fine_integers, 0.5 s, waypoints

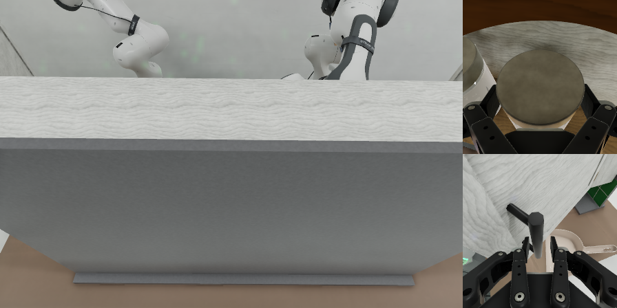R 379 -692 359, 26 72 -64, 94 -34 0, 36. L 777 181 269, 82 22 -52, 26 -97 0, 88. Camera 1055 -30 879, -60 0 -80, -1 100 1
37917,-69197,35897,-20306,-14154,-9459,3569,77734,18148,26872,-26067,-3407,-14640,8760

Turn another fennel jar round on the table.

35695,-72852,38714,-20232,-14169,-9501,3621,76658,18151,27554,-26013,-3424,-14620,8758
